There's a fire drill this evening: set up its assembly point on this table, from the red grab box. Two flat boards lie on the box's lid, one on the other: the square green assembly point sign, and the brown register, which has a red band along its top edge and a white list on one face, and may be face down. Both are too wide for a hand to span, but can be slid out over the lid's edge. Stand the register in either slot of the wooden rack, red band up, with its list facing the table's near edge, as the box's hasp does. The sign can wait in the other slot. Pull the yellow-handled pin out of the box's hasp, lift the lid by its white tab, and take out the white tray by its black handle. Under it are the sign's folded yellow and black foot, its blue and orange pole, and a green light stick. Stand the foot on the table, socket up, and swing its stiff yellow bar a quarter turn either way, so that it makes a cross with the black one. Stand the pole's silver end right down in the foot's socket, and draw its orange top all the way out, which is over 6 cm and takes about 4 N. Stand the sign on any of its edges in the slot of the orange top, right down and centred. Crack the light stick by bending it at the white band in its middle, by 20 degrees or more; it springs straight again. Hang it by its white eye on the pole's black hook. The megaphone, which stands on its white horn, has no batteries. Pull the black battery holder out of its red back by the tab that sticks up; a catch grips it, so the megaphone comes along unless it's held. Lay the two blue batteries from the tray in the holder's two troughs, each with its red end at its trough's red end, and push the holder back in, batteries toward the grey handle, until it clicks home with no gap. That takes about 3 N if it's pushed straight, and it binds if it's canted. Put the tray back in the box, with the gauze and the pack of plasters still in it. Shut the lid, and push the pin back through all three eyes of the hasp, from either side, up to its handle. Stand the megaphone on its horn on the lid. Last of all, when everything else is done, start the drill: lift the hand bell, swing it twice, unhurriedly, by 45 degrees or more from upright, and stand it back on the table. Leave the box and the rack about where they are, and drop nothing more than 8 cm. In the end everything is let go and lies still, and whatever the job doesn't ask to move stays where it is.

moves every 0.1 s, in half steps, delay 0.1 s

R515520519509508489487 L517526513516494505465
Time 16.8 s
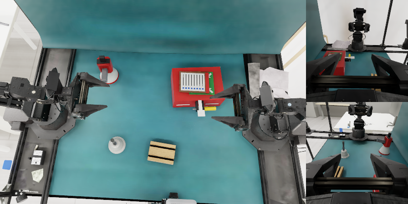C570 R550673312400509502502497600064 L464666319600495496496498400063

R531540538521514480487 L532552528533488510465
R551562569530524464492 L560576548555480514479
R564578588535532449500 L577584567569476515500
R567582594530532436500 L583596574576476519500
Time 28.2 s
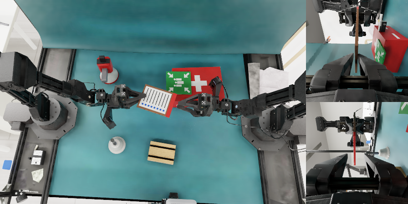C570 R525698323400500509500600500035 L494697331600499504501600500004

hold
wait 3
R484498503
R470498502
R460500503504498500500
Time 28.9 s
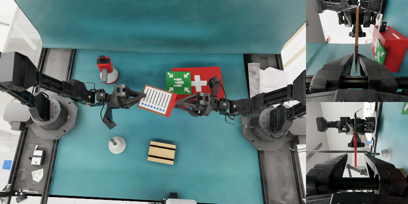C570 R522698324400500509500600500035 L494697331600499504501600500004

R458498501
R468498500
R476498498
R486498499
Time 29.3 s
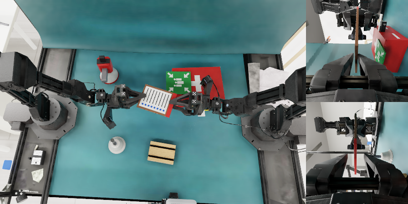C570 R516698324400500508500600500035 L494697331600499504501600500004

R494498500
hold
hold
R498498500502500502466
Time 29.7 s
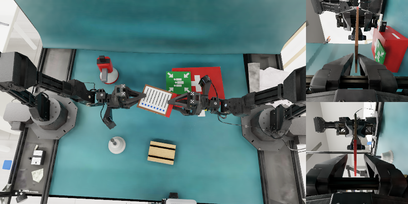C570 R515698324400500508500600500035 L494697331600499504501600500004

R500498500502500502466
R500498500502500502480
hold
hold
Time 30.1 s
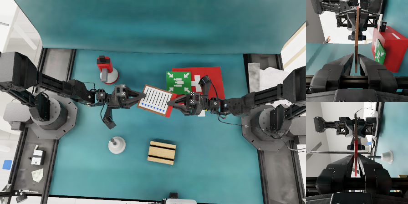C570 R515698324400499508499600501005 L494697331600499504501600500004

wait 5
L502500500500500500525
L502500502500500500525
R531498482500500498496 L470502504500498500517
R560498464502500496496 L440502504
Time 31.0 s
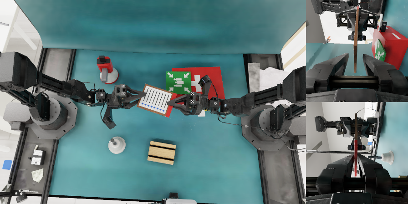C570 R516697324400499509499600502005 L494697331600499504501600500028

R540494439520490473496 L463520521498492500500
R507498427535482449497 L501538540496484502500
R487504427542476435497 L523550548496482506500
R477502429543472431497 L531544548498482504500
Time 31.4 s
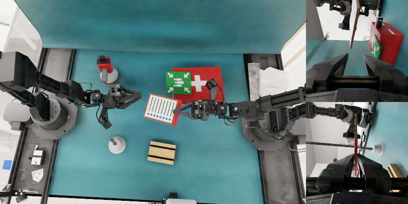C570 R519697312402522501522595522005 L490702334600501510499600498028

R477508435541468429497 L533542548500482502500
R480514437537466425496 L533544548500482502500
R480510441537462427496 L535542548500484500500
R482508441531460426496 L533540548502484498500
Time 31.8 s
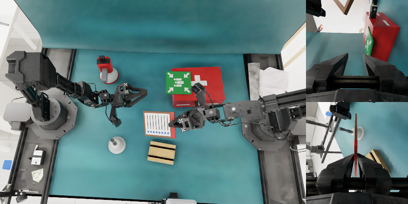C570 R515699301423563493550568553005 L496710341598503518497600497028

R484506443525458426496 L533540546502484498500
R486502445525456428496 L535540544502484498500
R486498447521454430496 L535538544504484496500
R488496447519454430496 L535538546504484496500
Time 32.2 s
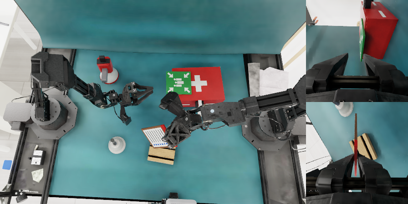C570 R512700291461591488553533578005 L503718347596502527498600498028

R488494449517450431496 L543520545504486494500
R490492449515448431496 L553504542504490494500
R492496448509448435496 L544498533504494498500
R494498448508446437496 L528504524
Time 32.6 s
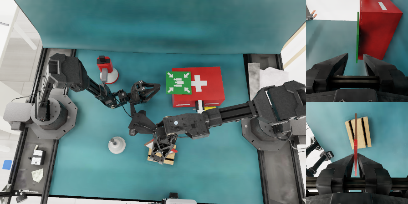C570 R509701282505599491531507595005 L511721353595499532501600499028

R500516466505466458496 L513502515
R505532484502486478496 L505498512
R504520498 L503496510
R500506504500502500496 L501496510
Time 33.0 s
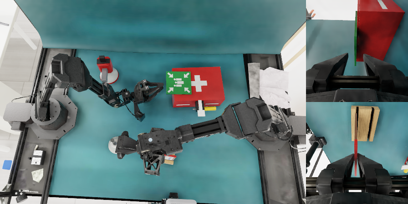C570 R508707277525597496515501599005 L512722353595500532500600499028

R504496504 L501496510
R506492504 L501494510
R508490503 L501496508
R508488505 L500496506
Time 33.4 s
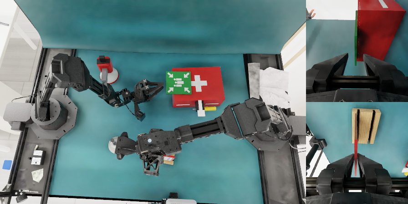C570 R507708277524597495515501599005 L512722354595500533500600500028

R508490503 L500496502
R508488503
R506490504
R504488502
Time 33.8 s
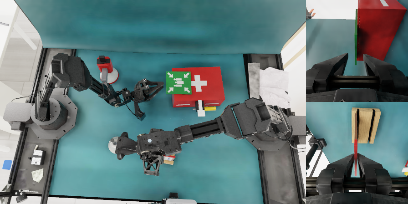C570 R508708277525597496515501599005 L512722354594500533500600500028

R502488504
R502488502
R500490502
R498494504
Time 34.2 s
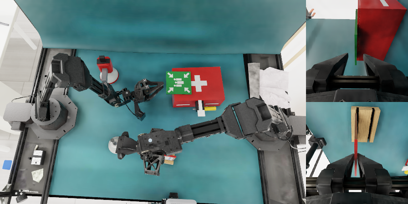C570 R508707277525597495515501599005 L512722354594500533500600500028

R500498502
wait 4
R498506504
R498512506
R498508506
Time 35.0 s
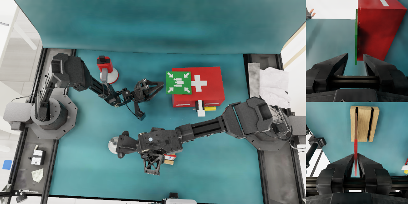C570 R508707278525597495516501599005 L512722354594500533500600500028

R500504502
R500514500
R498522500
R498528500
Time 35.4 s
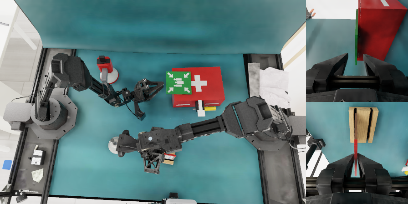C570 R508709278525597495517501599005 L512722354594499533501600500028

R498530500
R498528500
R498524500
R500516500
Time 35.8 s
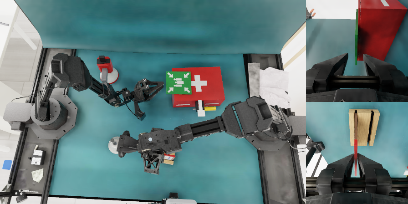C570 R508713278524597495517501599005 L512722354594499533501600500028

R502514498
R502510498
R502510498
R500508498
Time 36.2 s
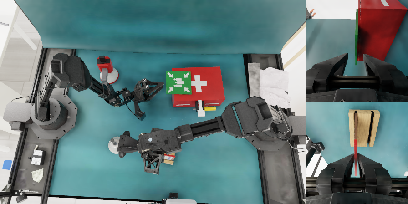C570 R508713278524597495517501598005 L512722354594499533501600500028

R500508500
R500508496
R500508498
R500506498
R500506498
R500506498
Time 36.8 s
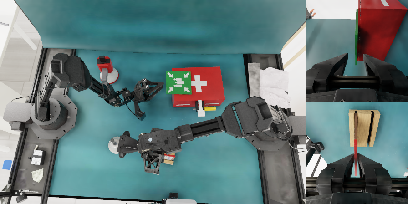C570 R508714278524597495517501599005 L512722354594499533501600500028

R500506500
R500504500
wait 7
L523500510
L545498519
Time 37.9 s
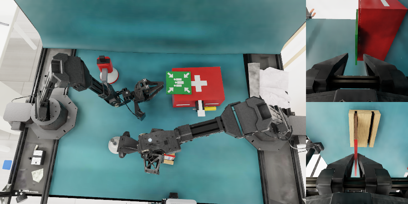C570 R508714278524597495516501599005 L514721355594499533501600500028

L546502523
L534510522
L517516513
L508516505
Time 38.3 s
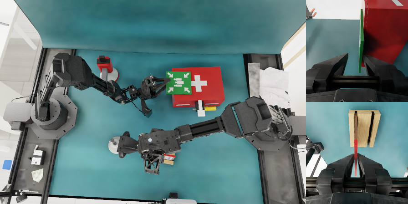C570 R508714278524597495516501599005 L520719358594498533502600500028

L502516502
L500514502
L500512502498500504472
L500514502498500504473
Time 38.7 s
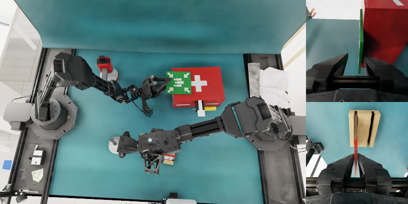C570 R508714278524597495516501599005 L520720358594499533501600500014

L500512502500500502486
L500508502
L498506502
hold
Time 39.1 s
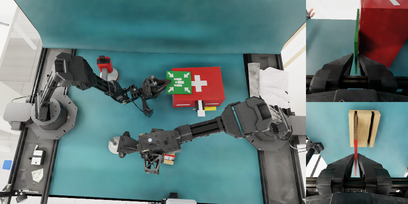C570 R508714278524597495516501599005 L521721358594499533501600500005

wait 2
L498504500
hold
R500500498500500500526
R502500498500500500526
R492468503498500502519
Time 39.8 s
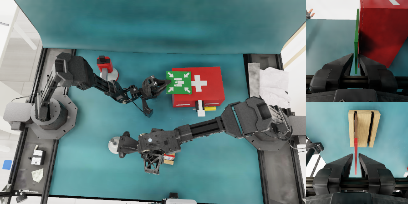C570 R508714278524597495516501599027 L521721358594499533501600500005

R486438507
R523436536490490503500
R567454565482480503500
R596472587477480510500 L487470493
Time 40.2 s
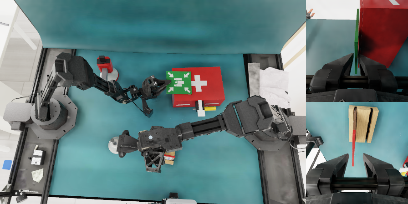C570 R513707282526596493508505600030 L521721358594499533501600500005

R607488595475482516500 L475440488
R613504590478484524500 L477416452515512519497
R614510586480488527500 L484406417531524536497
R614514584486494535500 L494414390539534545497
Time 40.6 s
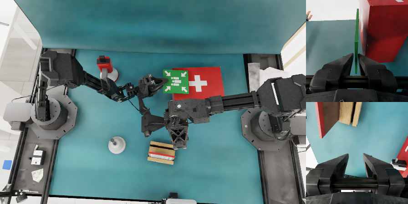C570 R532707299516597482494519598030 L516713354595510530487599508005

R614516586491498541500 L502424380543540545497
R612520586497502546500 L500444384545544545496
R612520586504508550500 L498450392545544545497
R612524586516516553500 L501452396545546541497
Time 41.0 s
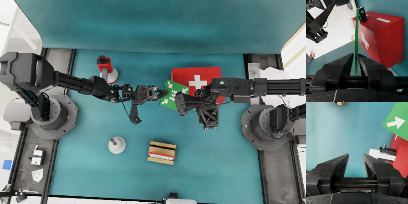C570 R552709315488597480486518597030 L515705334593536511463583541004

R612526586524522554500 L501452396545548539497
R575540567523520542500 L499458398545552537497
R539556545518518529500 L499460398545552537497
R509558515507510512500 L499474402543554537497
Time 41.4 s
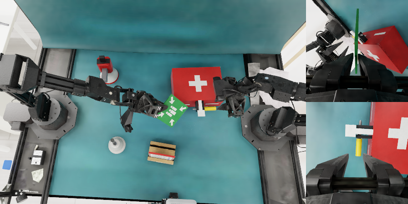C570 R567714328458591497493500600030 L514703318580559498461556573004

R496550502498506500500 L501482406543556539497
R496536498494504496500 L501488406541556539497
R498522496496502496500 L499492408541556539497
R500516496496502496500 L499494406539560537497
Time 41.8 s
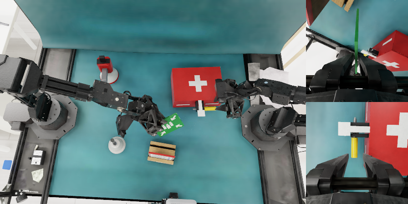C570 R566718329456590500495498600030 L513703301557582491483522596005

R500514494496500496500 L497494408539560537497
R502514496496502496500 L498506420533554536497
R502514496496502494500 L499516428530550532497
R500508496 L501524452517532519497
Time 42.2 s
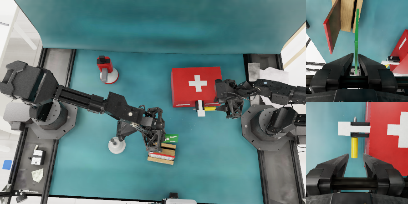C570 R566719329457590499495499600030 L511707290535593493509503599005

R500506498 L502528472508516505497
L507518485502508498497
L505514490502506498497
L499506490
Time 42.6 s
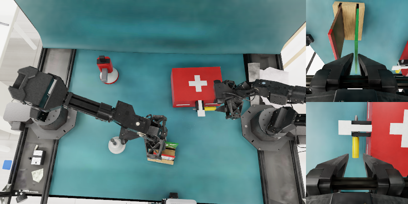C570 R567720328458591498495500600030 L512712288532595494515501599005

L499500492
L499494488
L499494490
L497494490
L499492490
L499492492
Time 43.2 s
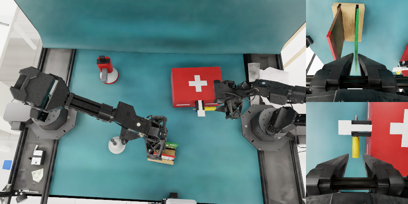C570 R567720328458591498496500600030 L512712288532595495515500599005

L500494494
L500492494
L500492498
L502494498
